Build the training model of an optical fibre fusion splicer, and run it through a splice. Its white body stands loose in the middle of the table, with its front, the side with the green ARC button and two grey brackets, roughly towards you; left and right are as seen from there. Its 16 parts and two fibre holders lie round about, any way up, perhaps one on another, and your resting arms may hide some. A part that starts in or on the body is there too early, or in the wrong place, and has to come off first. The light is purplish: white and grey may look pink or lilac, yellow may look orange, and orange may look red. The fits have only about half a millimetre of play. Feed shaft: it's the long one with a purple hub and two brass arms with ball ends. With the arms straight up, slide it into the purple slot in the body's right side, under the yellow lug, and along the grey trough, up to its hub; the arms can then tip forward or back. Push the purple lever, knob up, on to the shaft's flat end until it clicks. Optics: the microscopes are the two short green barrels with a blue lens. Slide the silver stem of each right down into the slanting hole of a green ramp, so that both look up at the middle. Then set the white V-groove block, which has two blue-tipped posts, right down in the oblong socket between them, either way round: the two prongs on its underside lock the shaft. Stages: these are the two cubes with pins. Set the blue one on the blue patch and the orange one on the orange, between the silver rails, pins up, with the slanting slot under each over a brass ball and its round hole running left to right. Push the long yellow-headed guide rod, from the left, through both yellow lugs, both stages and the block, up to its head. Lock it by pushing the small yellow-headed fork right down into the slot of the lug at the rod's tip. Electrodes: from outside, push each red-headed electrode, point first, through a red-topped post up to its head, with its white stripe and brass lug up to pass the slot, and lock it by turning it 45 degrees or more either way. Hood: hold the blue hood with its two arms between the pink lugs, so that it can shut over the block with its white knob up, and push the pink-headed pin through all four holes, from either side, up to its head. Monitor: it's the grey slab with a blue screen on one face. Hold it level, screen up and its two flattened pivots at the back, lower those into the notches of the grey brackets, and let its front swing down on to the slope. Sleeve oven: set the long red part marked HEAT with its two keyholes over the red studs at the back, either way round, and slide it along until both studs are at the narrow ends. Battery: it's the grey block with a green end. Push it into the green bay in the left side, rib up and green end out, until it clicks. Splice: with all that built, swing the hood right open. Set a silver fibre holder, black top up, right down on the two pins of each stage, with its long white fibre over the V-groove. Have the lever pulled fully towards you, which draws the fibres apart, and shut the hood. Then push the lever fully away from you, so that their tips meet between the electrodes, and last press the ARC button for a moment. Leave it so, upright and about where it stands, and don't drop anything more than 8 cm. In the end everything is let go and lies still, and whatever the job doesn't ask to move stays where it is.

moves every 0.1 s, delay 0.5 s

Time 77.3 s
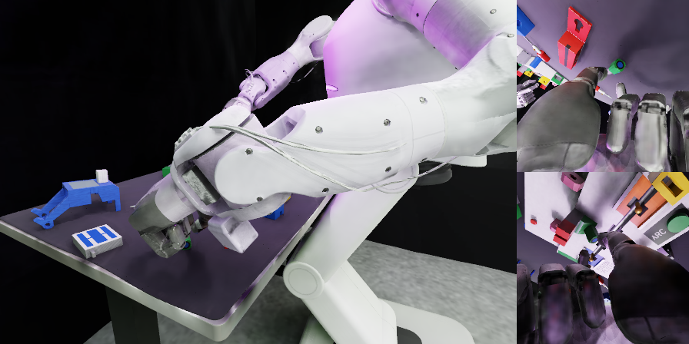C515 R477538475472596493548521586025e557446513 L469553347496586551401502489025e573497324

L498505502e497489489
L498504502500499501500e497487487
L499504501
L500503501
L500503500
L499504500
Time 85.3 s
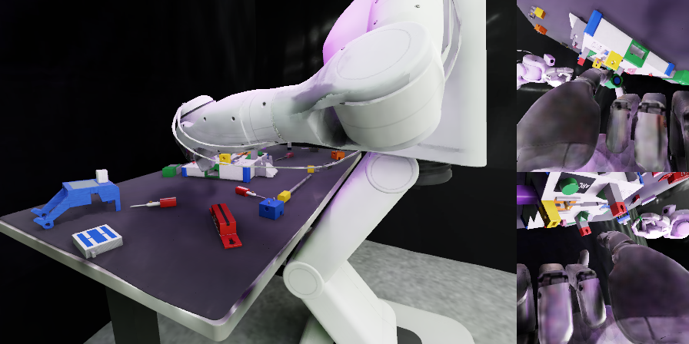C515 R503526490438563454574528439025e609462539 L472532433526568568417479552014e533496330

L512496507497511506490e478479503
L509497502497510506490e482479502
L505498498496508505490e485480501
L504500496496507504490e487481500
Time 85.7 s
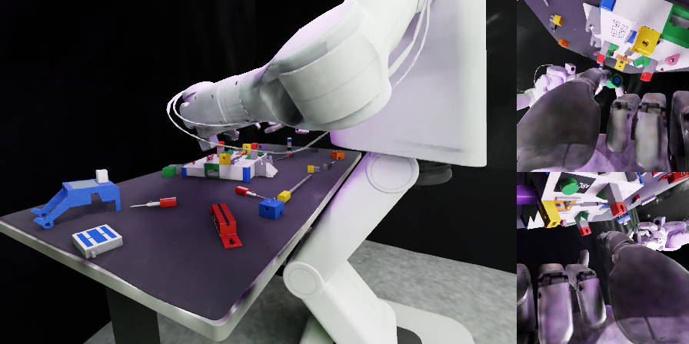C515 R503526490438563454574528439025e609462539 L481526446535572559435473571014e520490334

L502501495496505503490e490483500
L500501494497504503490e493486499
L500500494498503503490e495489498
L500500495e497492498
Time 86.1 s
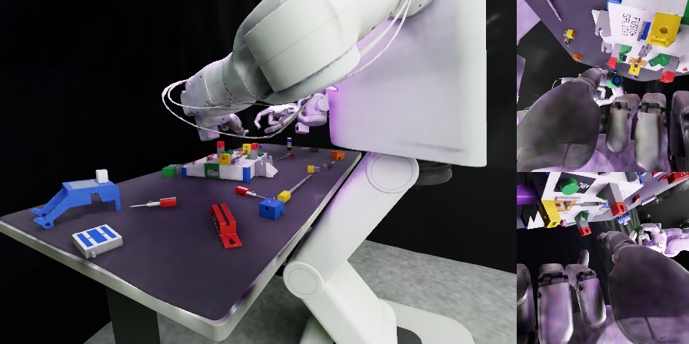C515 R503526490438563454574528439025e609462539 L486525447538578550448474581014e512481335

L499500497499501501490e498495499
Le499498500
hold
hold
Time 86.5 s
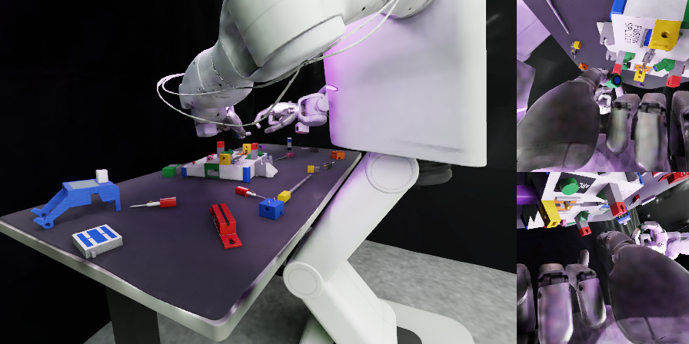C515 R503526490438563454574528439025e609462539 L486526445537582543455476586014e508475335

hold
hold
L501501502499501501490e498500502
L503502508498504504490e494498508
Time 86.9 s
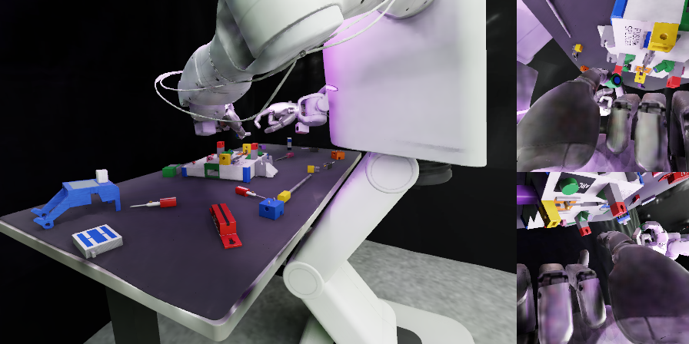C515 R503526490438563454574528439025e609462539 L486526444537583542455476586014e508474335

L506502515497509508490e488496515
L506501520496512512490e483491522
L505502522494515516490e480485526
L501502521493517520490e478479530
L495501517491517523490e479472531
L486499511489516525490e482467530
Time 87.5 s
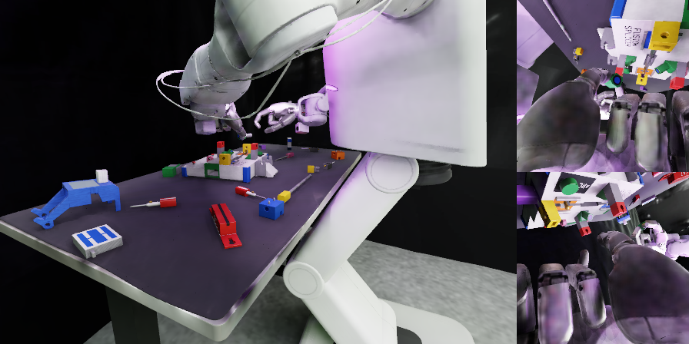C515 R503526490438563454574528439025e609462539 L488527447535586537463476590014e505472338

L478496506489515526490e485463528
L473494501489513525490e489463524
L471491498490510522490e494466519
L475491496492507517490e497473514
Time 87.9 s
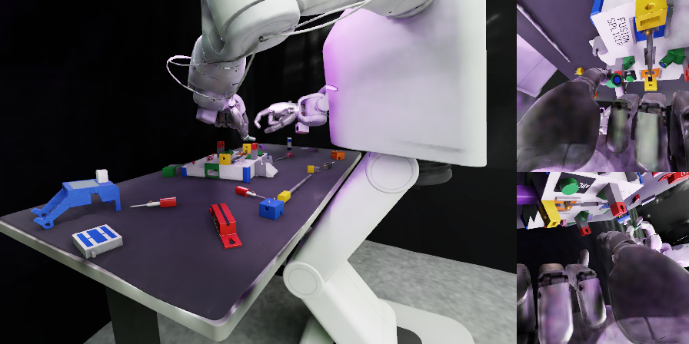C515 R503526490438563454574528439025e609462539 L488529455515597520492481598014e497464349

L484494497496505510490e499483508
L494497499498502504490e500494503
hold
hold
